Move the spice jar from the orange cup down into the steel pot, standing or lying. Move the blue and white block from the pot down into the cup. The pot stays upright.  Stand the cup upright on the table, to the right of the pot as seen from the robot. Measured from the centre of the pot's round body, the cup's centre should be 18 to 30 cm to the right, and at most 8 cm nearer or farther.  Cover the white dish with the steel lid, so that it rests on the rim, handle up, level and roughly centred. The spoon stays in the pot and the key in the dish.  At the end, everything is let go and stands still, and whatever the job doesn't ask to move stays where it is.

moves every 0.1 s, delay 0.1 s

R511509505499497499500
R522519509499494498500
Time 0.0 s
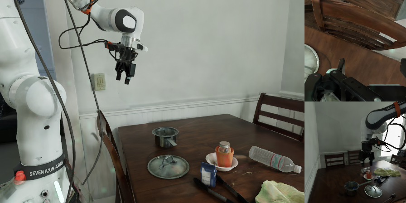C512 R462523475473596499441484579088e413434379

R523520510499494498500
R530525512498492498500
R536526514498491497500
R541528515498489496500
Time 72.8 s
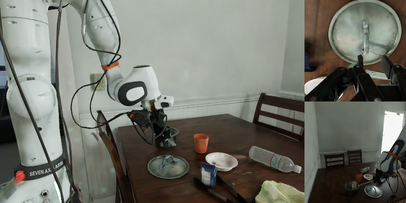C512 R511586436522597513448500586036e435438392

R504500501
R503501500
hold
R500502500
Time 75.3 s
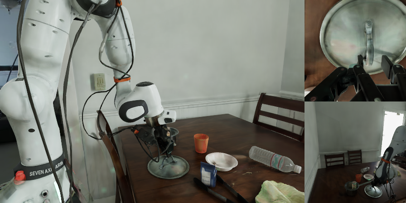C512 R514603439523596516446499584036e454448400

R507509502501499497500
R506508502501499497500
R507508502501500497500
R507508502501500497500
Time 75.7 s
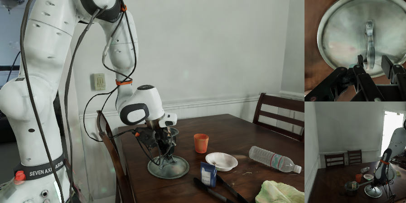C512 R515606439523596516446499584036e458451401

R506507502501500497500
R506504501501500497500
R505501500501499497500
R505499500500499497500
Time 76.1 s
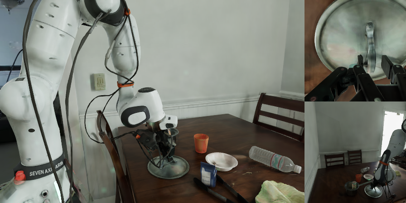C512 R516608440523596516446499584036e460453402

R505498500501499497500
R505498500501500497500
R503498500
hold
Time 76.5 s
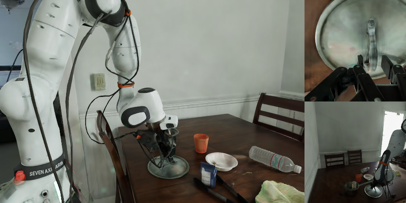C512 R517608440525595517446499584036e460453402

hold
hold
hold
R498499500
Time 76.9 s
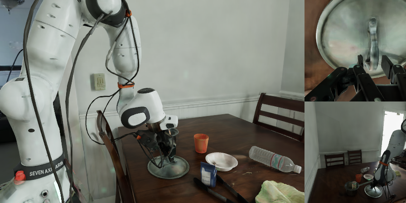C512 R517608440526595517446500584036e461453402

R498500499
R498500499
hold
hold
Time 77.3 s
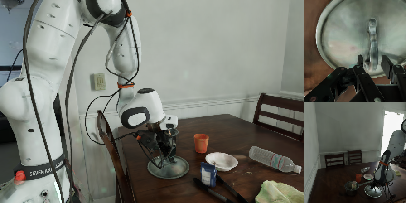C512 R517608440526595517445499584036e461453402

hold
hold
hold
R500499500500500500464
R500499500500500500464
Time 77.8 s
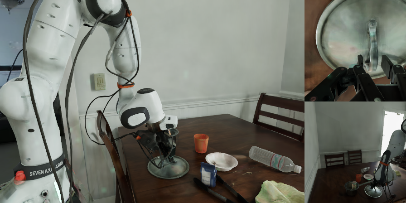C512 R517608440525595517445500584034e461453402

R500499500500500500468
R500499500500500500477
R500499500500500500486
R500499500500500500486
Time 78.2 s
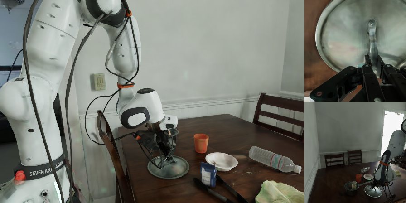C512 R517608440525595517445500584014e461453401

R500499500500500500486
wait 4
R498493495
R497486491
R495480482
R494474475
R492472466
R491471460
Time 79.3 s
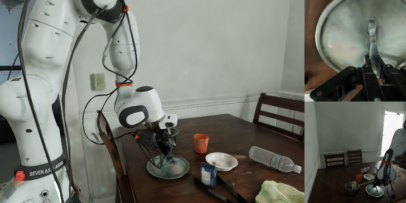C512 R516605435526595518445500583014e459450397

R490471457
R489470455
R491475464
R494472464
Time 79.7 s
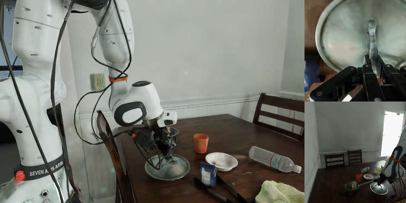C512 R514598424526595519444499583014e453445385

R498469465
R506462469498502501490e455483461
R514456468497502500490e453486450
R528454474496502500490e461490451
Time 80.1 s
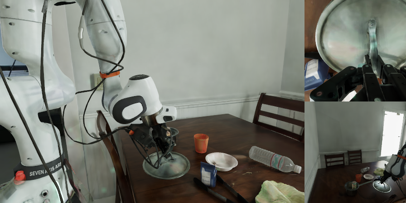C512 R513591418525595521444497582014e446441376

R542451480496503499490e468494451
R557452489496503498490e481498462
R557456493497503497490e487500469
R562461504500503497490
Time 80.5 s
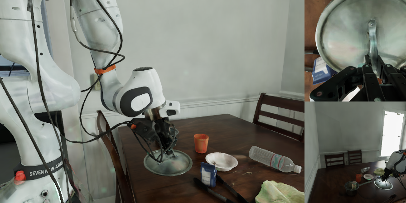C512 R517585414524596517443499582014e440439369

R542475509502502499490
R538485519
R539491525
R545494529
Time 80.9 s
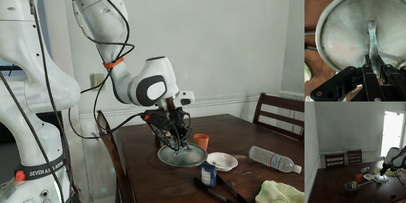C512 R530578414527595516444502583014e441440366

R549495531
R550498531
R551501530501502502490
R551505530501502502490
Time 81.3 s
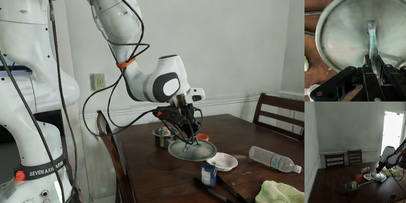C512 R541577421528595516444502583014e449443366

R552508530502502502490
R540508523502502502490
R540511522501502503490e537525502
R541513522501502502490
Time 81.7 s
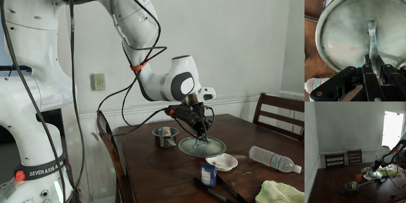C512 R552578427527595517444501583014e459448366

R545515525
R547516528
R546521526
R545525525
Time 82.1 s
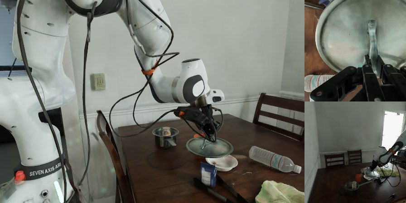C512 R562581432527595517444501583014e467454368

R541529520
R537531516
R530527512
R524524508
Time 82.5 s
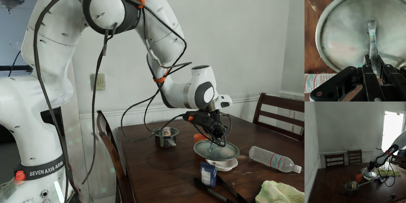C512 R571588437527595518444500583014e476463369

R520521505
R517518503
R514515503
R512513503
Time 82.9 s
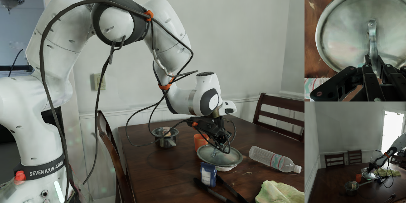C512 R574594436526595518444499583014e480468369

R511511503
R510511503
R510511503
R510510504
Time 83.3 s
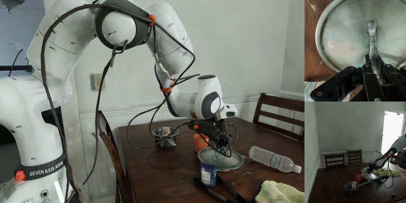C512 R575597435525595518444499583014e482470369

R509507505
R509505507
R509503507
R509502508
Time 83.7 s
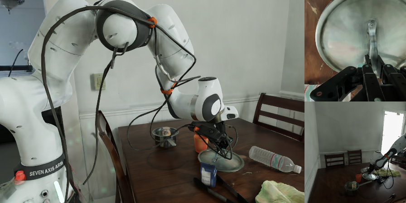C512 R575598434525595517444500583014e482471369

R509502507
R508502507
R506502505
R503502502
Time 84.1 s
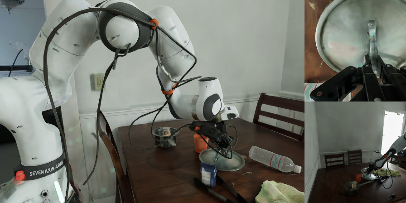C512 R576599436526595517445500584014e483472370

hold
R500500498
R499499498
R499498499
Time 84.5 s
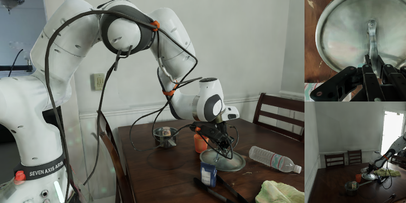C512 R577599436526595517446500584014e484473371

R499499499
R499499499
R499499499
R499499499
R499499499
R499499499
R499499499
R499499499
hold
R499499500
R498499500
R498499501
R498499501
R498499500500499500536
R498499500500499501536
R498499499500499501535
